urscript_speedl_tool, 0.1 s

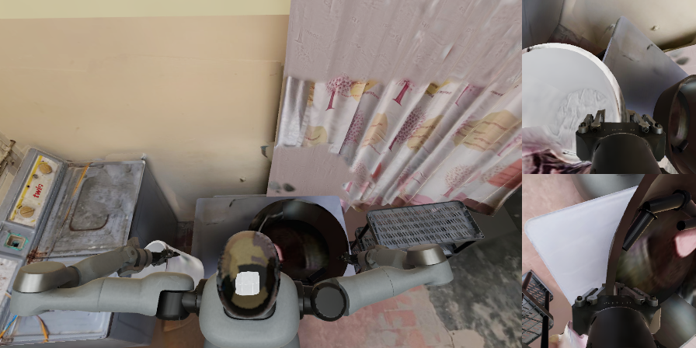R 433 1482 484, -35 89 30, -86 -43 28, 13. L -372 1349 445, 43 84 32, 78 -52 33, 41. Camera 1560, 2 83 56, 100 -2 0

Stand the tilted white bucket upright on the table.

speedl(in_tool([0.000, 0.000, 0.000, 0.00, 0.00, 0.00]), a=5) # right
rq_move(255) # right
speedl(in_tool([-0.007, -0.004, 0.018, 0.00, 0.00, 0.00]), a=5) # left
rq_move(153) # left
